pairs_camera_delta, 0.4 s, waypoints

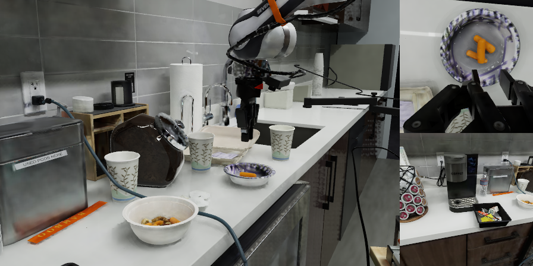R 136 10 1057, 0 98 21, -44 19 -88, 32. Camera 372, 0 -98 -21

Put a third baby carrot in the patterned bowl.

position x=+3 y=-3 z=-3 rotation rx=+0.0 ry=+0.1 rz=-0.3 grip=+1
